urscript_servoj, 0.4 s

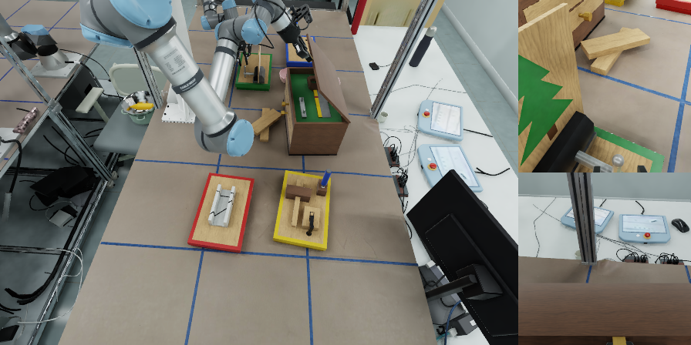R joints 40 -45 117 -104 82 59, 570 -116 388, 64 5 -77, 7 -100 0, 14. L joints -11 -81 -113 -164 -84 -17, 265 232 125, 29 -65 -71, -91 -41 0, 36. Camera 415 -1131 1006, -2 57 -82, 100 5 1
servoj([0.6915, -0.7829, 2.0477, -1.8088, 1.4306, 1.0379]) # right
rq_move(215) # right
servoj([-0.1954, -1.4206, -1.9671, -2.8671, -1.4603, -0.2914]) # left
rq_move(150) # left

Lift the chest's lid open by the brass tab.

servoj([0.7455, -0.7340, 2.0045, -1.8083, 1.4760, 1.0098]) # right
rq_move(255) # right
rq_move(149) # left
